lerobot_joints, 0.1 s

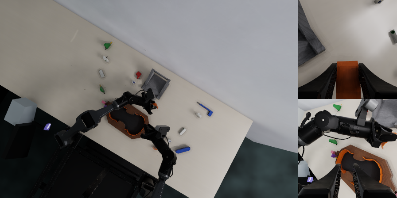R joints 6 88 -65 58 57 -34, 336 -103 246, 29 75 -59, 36 -66 -67, 19. L joints -29 141 -114 -44 44 30, 469 -75 67, 21 -64 -73, -59 -68 43, 36. Camera 399 -84 1314, 7 5 -100, 50 -86 -1
{"right_j1.pos": 6.1, "right_j2.pos": 87.8, "right_j3.pos": -65.2, "right_j4.pos": 57.7, "right_j5.pos": 57.4, "right_j6.pos": -34.5, "right_grip.pos": 20, "left_j1.pos": -29.3, "left_j2.pos": 140.8, "left_j3.pos": -113.6, "left_j4.pos": -44.3, "left_j5.pos": 43.9, "left_j6.pos": 29.6, "left_grip.pos": 37}

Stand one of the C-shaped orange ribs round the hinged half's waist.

{"right_j1.pos": 9.9, "right_j2.pos": 95.4, "right_j3.pos": -68.9, "right_j4.pos": 65.8, "right_j5.pos": 57.8, "right_j6.pos": -38.1, "right_grip.pos": 19, "left_j1.pos": -27.2, "left_j2.pos": 137.2, "left_j3.pos": -109.4, "left_j4.pos": -49.2, "left_j5.pos": 44.6, "left_j6.pos": 25.5, "left_grip.pos": 0}
